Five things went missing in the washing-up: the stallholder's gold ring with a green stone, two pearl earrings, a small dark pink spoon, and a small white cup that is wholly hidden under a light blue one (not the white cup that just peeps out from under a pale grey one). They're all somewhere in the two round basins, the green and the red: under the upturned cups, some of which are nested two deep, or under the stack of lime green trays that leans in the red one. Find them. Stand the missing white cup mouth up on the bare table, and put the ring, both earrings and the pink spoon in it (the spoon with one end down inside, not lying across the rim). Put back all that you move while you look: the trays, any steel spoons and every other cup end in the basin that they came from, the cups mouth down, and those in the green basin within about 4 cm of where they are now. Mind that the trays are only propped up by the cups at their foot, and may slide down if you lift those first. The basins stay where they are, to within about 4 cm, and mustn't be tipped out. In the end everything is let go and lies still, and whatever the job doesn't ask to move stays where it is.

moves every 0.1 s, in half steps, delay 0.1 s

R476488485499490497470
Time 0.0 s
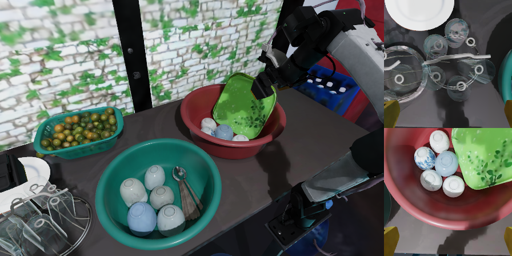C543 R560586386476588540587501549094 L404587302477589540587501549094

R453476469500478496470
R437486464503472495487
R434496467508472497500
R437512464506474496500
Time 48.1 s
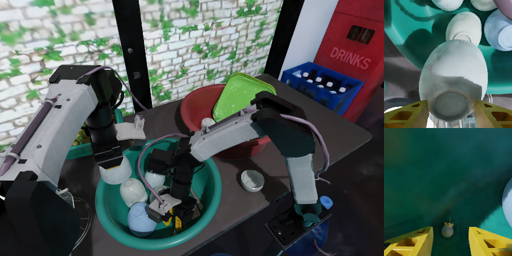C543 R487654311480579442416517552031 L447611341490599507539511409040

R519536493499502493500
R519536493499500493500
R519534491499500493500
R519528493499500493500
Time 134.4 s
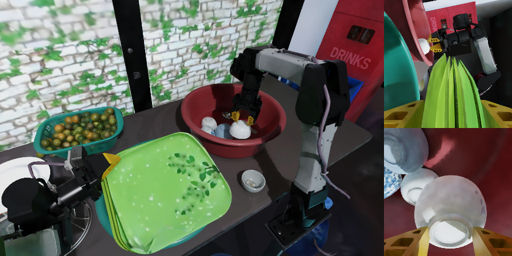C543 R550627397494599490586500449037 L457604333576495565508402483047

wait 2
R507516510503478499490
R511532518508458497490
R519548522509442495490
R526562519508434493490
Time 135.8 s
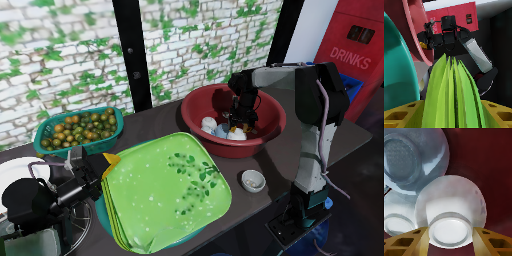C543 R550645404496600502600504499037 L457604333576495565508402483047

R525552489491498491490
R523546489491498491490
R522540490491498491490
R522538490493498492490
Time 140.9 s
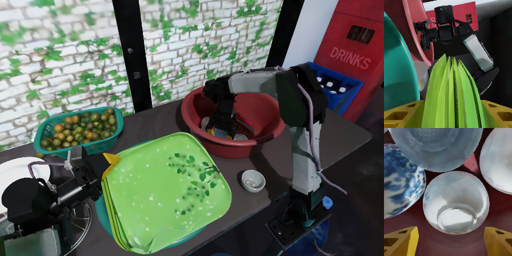C543 R531648398498600500589502455058 L457604333576495565508402483047

R511532485494500495500
R511526485494500495500
R510522487495500496500
R510520489
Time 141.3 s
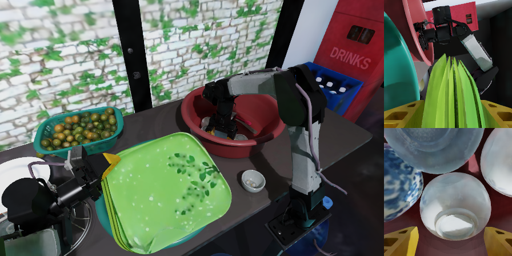C543 R531650398498600500589501455058 L457604333576495565508402483047

R510520489
R510520489
R509516491
R505510494
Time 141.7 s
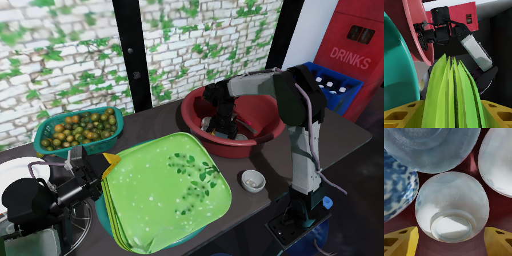C543 R531651397499600498589500455058 L457604333576495565508402483047

R504506497
hold
hold
hold
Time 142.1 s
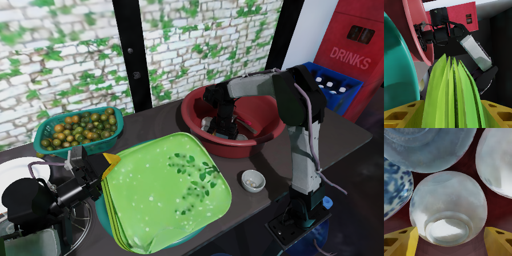C543 R532652397500600498589499455058 L457604333576495565508402483047

hold
R500500500500500500460
R500500500500500500460
R502502501500500500460
R503504499498500499461
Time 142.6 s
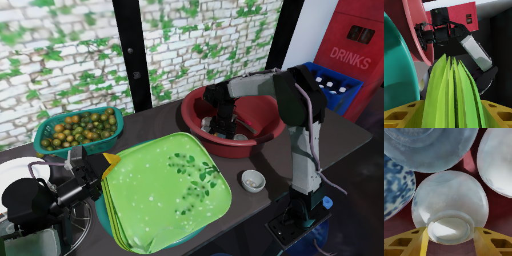C543 R532652397499600498589500455039 L457604333576495565508402483047

R503504499498500499462
R503504499498500499462
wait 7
R496484509502500501490
R489466519507500503490
R485436522508500506490
R487408518508500506490
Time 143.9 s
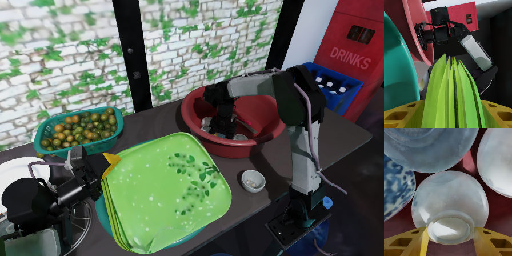C543 R532652397500600497589499455039 L457604333576495565508402483047

R485372522512500508490
R484350526515500509490
R490368522518474513490
R498396519519450516490
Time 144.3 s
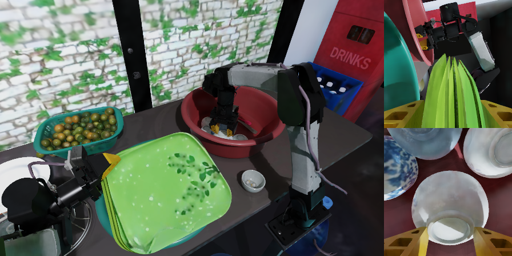C543 R532640396503600493589495455039 L457604333576495565508402483047

R510414507517428515490
R512408503517416515490
R514402504518412517490
R514404504520410518490
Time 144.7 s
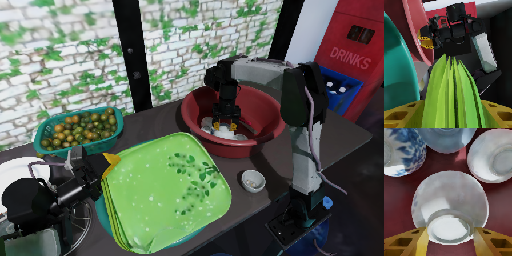C543 R533634396502600494598497482039 L457604333576495565508402483047

R514406504519408520490
R515406500520408518490
R514408498520406518490
R512410497520406518490
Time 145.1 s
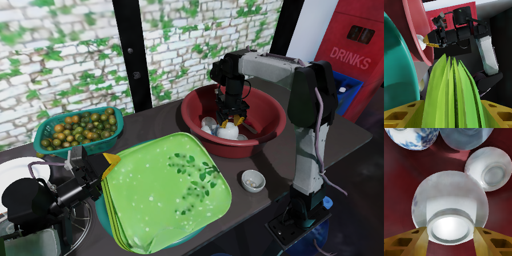C543 R537628394502600495597500525039 L457604333576495565508402483047

R513410495520406518490
R513412495520406518490
R511410494522406519490
R512410492522406519490
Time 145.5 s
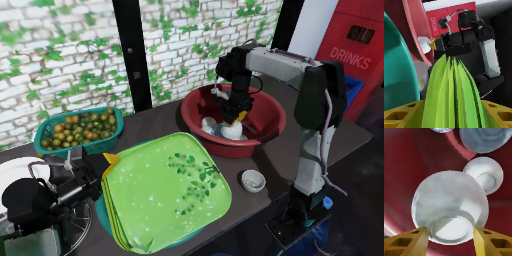C543 R540623392500600495576503564039 L457604333576495565508402483047

R506420496520432518490
R500432500518458517490
R495442502517478517490
R495444502515490516490
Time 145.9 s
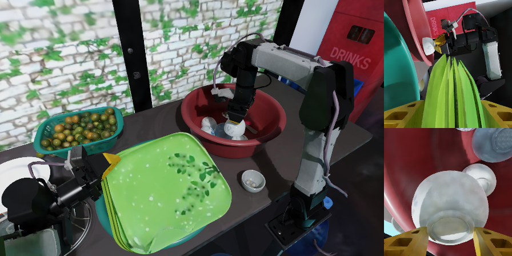C543 R542619391499600497548503588039 L457604333576495565508402483047

R495444502515494516490
R495444502515498516490
R496452500513498515490
R496468498508500511490
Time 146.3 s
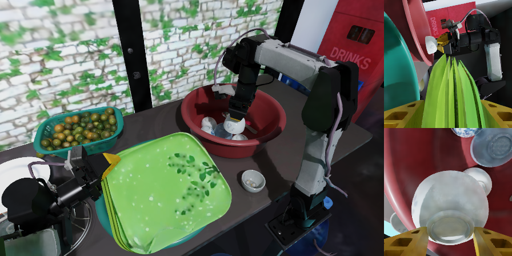C543 R542614391495600501544502590039 L457604333576495565508402483047

R498488499
hold
R500504500
hold
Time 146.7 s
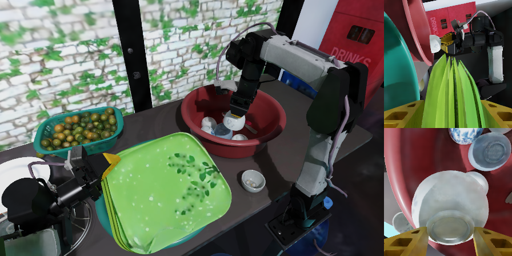C543 R542611391491600504544501590039 L457604333576495565508402483047

R500504500
hold
R500504500
R500504500
hold
R500504500
R500504500
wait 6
R494508504496524498490
R489512510493548497490
R482518516491568496490
R477518520493578497490
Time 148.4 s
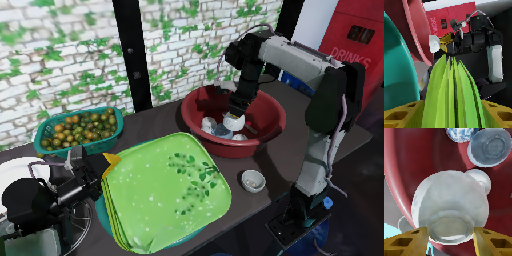C543 R541613392492600502556503583039 L457604333576495565508402483047

R476518518495582496490
R475520517497582496490
R476530518497584496490
R475536519500584496490
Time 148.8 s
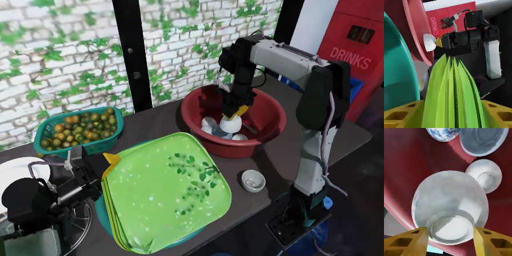C543 R538617393494600498584506554039 L457604333576495565508402483047

R478550514498586495490
R481564507495584491490
R484580501492586489490
R487586500493586490490
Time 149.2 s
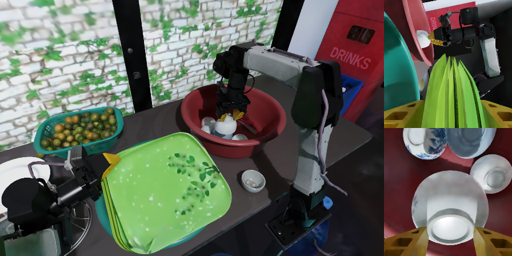C543 R535622396493600500598506520039 L457604333576495565508402483047

R487592499494586489490
R491594496494584489490
R494594495496566489490
R499594493496548489490
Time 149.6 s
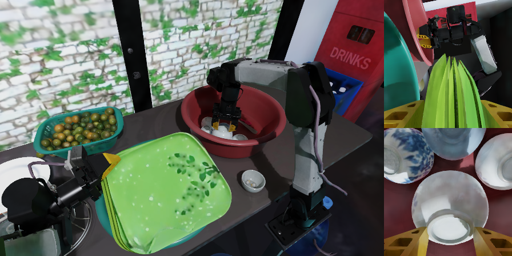C543 R532638397495600498596504474039 L457604333576495565508402483047

R503576493498530490490
R503562493498520490490
R503544493500512491490
R503536495502506492490
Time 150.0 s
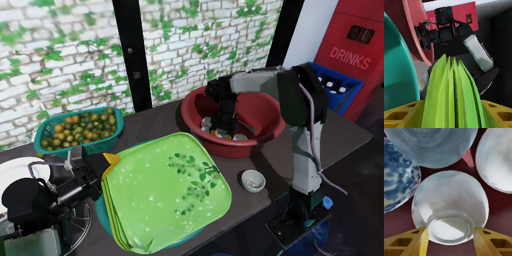C543 R532648397497600497590502457039 L457604333576495565508402483047

R504528495502502492490
R504522495502500492490
R504518495502498492490
R504516495502498492490
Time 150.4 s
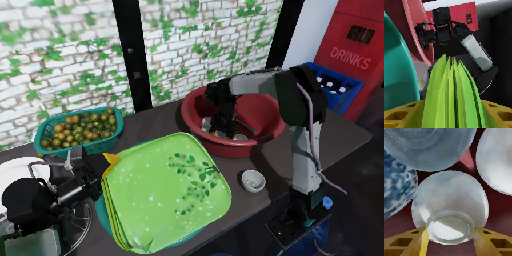C543 R532650397497600497589501454039 L457604333576495565508402483047

R504516495502498492490
R503516495501498494490
R504512497501498494490
R503508499
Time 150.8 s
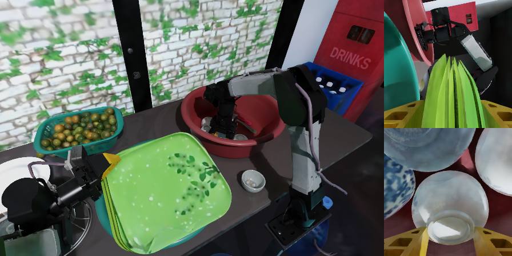C543 R532651397498600497589500454039 L457604333576495565508402483047

hold
hold
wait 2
R502502501500500500518
R502502501500500500518
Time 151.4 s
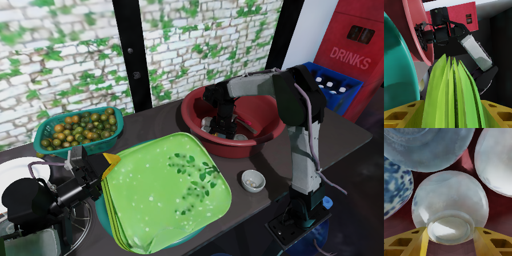C543 R532652396500600497589499455040 L457604333576495565508402483047

R503502499500500500516
hold
hold
hold
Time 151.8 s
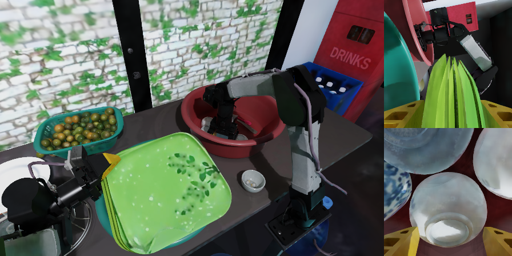C543 R532652397501600498589498455056 L457604333576495565508402483047

R493478506501500503500
R490460513505500504500
R486444516506500507500
R485434517507500508500
R467442538509506504500
R451450557513510501500
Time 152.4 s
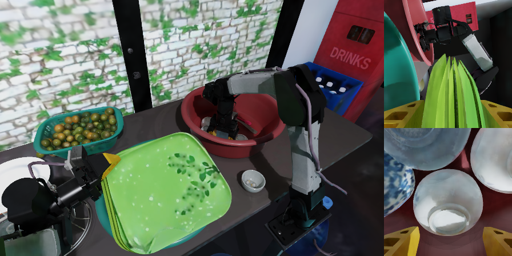C543 R532649397501600497589497455056 L457604333576495565508402483047

R442464568515514500500
R460484543508512497500
R470484537508512497500
R472480536508510497500
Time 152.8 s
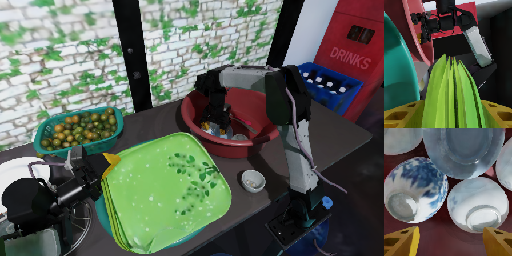C543 R525644405502600501587499450056 L457604333576495565508402483047

R470478537510510498500
R472482531508508497500
R477484527507506499500
R480484524507506499500
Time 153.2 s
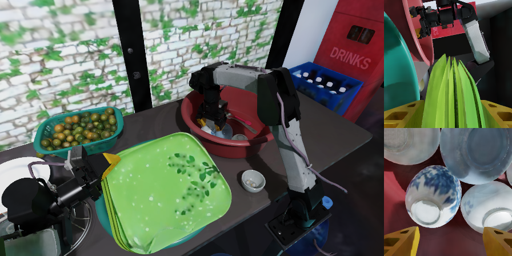C543 R521643410504600503584498446056 L457604333576495565508402483047

R483484523507506499500
R482484520507506499500
R482484520506504501500
R485484517504504500500
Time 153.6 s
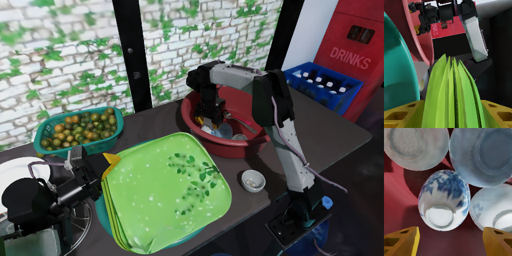C543 R519643412506600505583498444056 L457604333576495565508402483047

R490486513
R491488509
R493488506
R493486506
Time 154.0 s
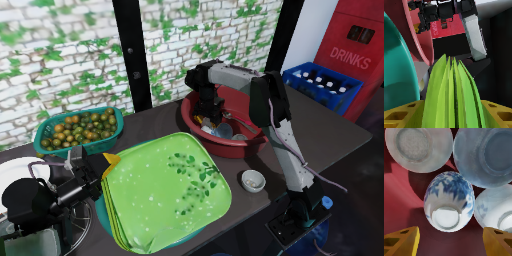C543 R519643413506600505582498443056 L457604333576495565508402483047

R493486506
R493490506
R496496503
hold
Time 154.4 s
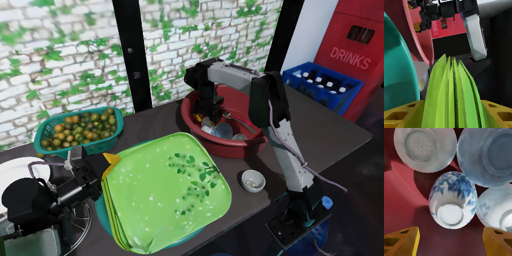C543 R518641414506600506582499443056 L457604333576495565508402483047

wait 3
R500512500
R501524498
R503532495
R507534490
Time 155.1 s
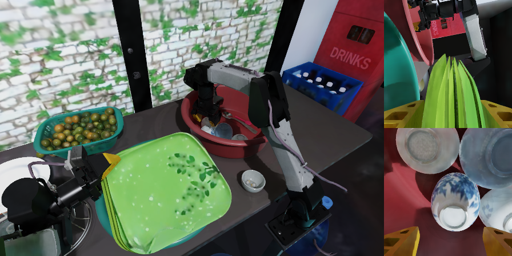C543 R517643415505600507582500443056 L457604333576495565508402483047

R507526490
R506524492
R506522492
R506520492
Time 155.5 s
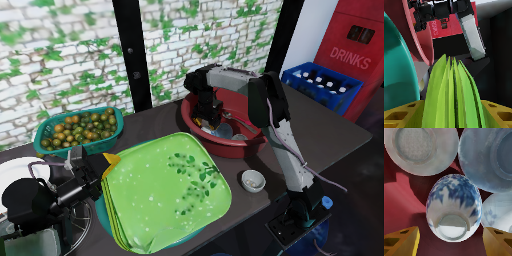C543 R517646414506600506582499443056 L457604333576495565508402483047

R507518490
R504510491
R503504493
R503502495
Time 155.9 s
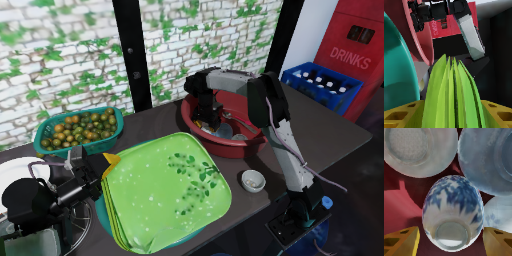C543 R518649414506600506582498443056 L457604333576495565508402483047

R504502495
R504502495
R504498495
R504492497
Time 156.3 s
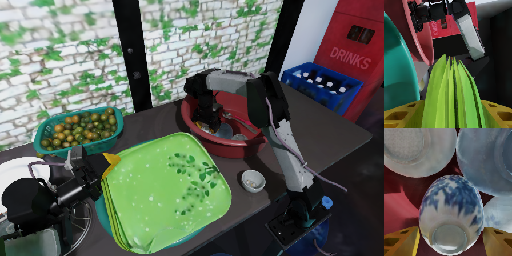C543 R518651413507600505582497443056 L457604333576495565508402483047

R500490500
R499486502
R499486502
R499486502
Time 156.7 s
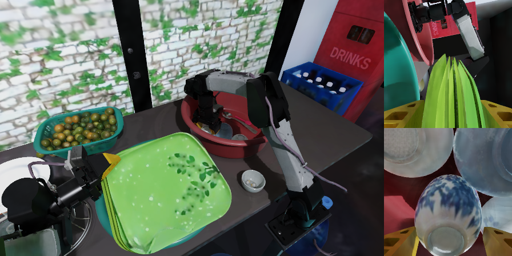C543 R518651413507600505582497443056 L457604333576495565508402483047

R499492502
hold
hold
hold
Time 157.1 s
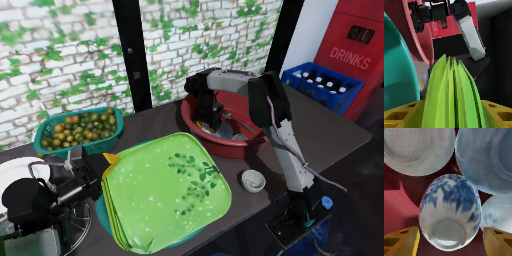C543 R518649413506600506582498443056 L457604333576495565508402483047

R500502500500500500460
R500502500500500500460
R503502499500500500463
R503502499500500500462
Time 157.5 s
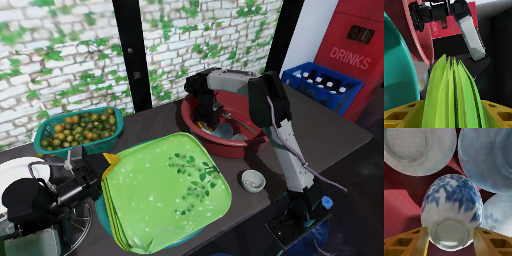C543 R518649413506600506582499443038 L457604333576495565508402483047

R503502499500500500462
hold
hold
hold
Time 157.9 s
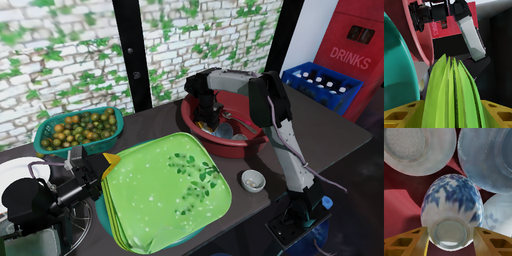C543 R518649413506600506582499443038 L457604333576495565508402483047

hold
R497486505502500501490
R492470512505500504490
R490440511505500504490
R490412513506500505490
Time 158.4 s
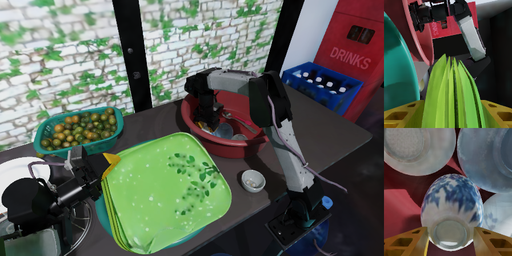C543 R518648413506600506582498443038 L457604333576495565508402483047

R488384516510500507490
R489376515510500507490
R492410507506476505490
R494458499503452504490
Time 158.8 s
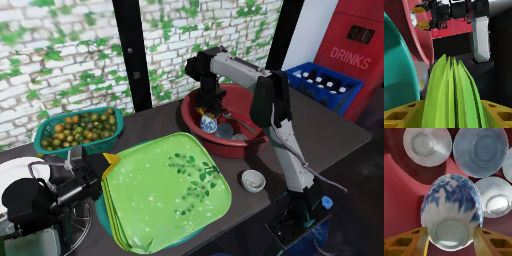C543 R518628413504600509582502443038 L457604333576495565508402483047

R503490484495430496490
R508486473495420496490
R507470470497416501490
R505460469500414504490
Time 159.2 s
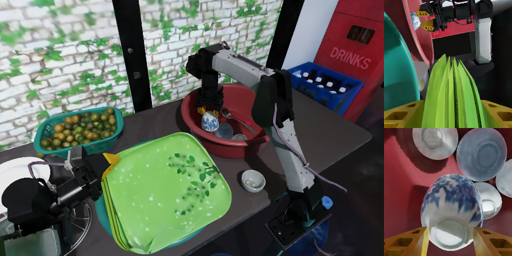C543 R520627410505600507595498470038 L457604333576495565508402483047

R505462469500412504490
R505470469498410504490
R506476468498410504490
R506478468498410504490
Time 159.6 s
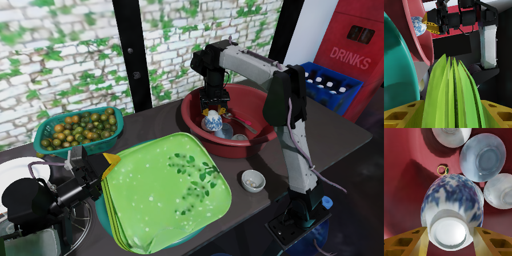C543 R522623406502600508600498505038 L457604333576495565508402483047

R502480477500434504490
R496484489499460506490
R493490497499478506490
R492494498499488506490
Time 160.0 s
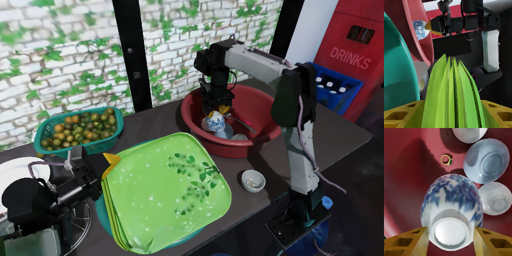C543 R524621402500600508592497539038 L457604333576495565508402483047

R490494498499492506490
R492492498499496506490
R494492499499498506490
R494492499
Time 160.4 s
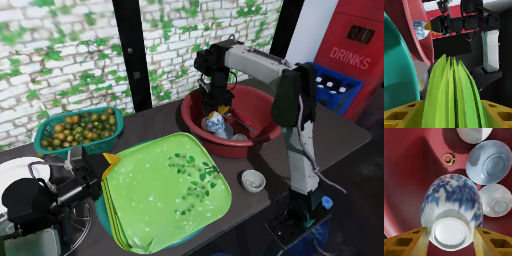C543 R523621402499600507591498542038 L457604333576495565508402483047

R496492500
R497492501
R498494504
R498496504
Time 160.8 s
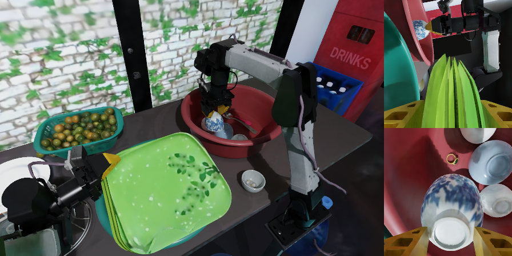C543 R522621401497600506590500543038 L457604333576495565508402483047

R498496504
R498496504
R498496504
R498496504
R499498502
hold
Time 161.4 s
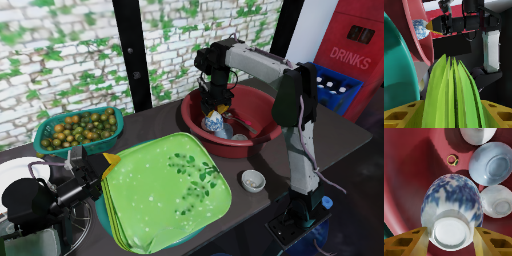C543 R522620402497600507590500543038 L457604333576495565508402483047

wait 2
R511460494504504502490
R524418491507510503490
R564422477504526502490
R599448467500542500490
